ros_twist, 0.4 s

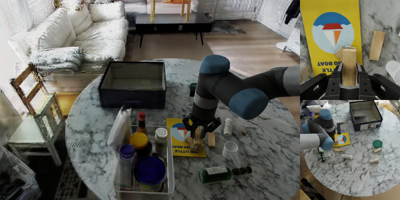R 612 0 76, 1 0 -100, -70 -71 0, 23. Camera 359 434 613, 60 -49 -63, -63 -78 0

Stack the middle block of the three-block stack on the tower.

twist: {linear: {x: 0.004, y: 0.004, z: -0.019}, angular: {x: 0.00, y: 0.00, z: 0.00}}
gripper: {position: 0.000}
